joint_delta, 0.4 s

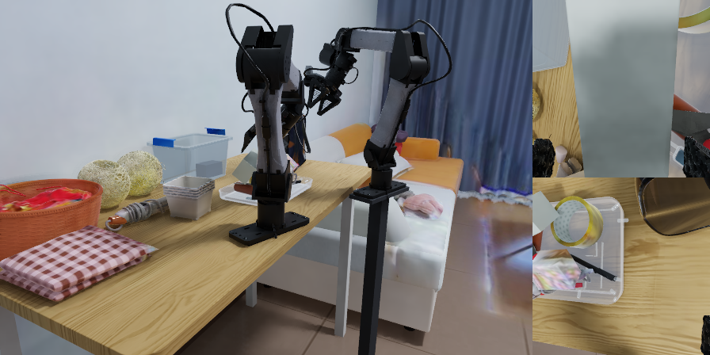R joints -9 71 79 -84 -28 -21, 235 -185 243, 29 44 -85, 30 -89 -35, 94. L joints -56 70 45 -50 -39 7, 219 96 120, 64 17 -75, -61 -48 -63, 73. Camera -598 780 349, 72 -64 -26, -67 -75 0

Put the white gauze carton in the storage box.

L542523475575532546499
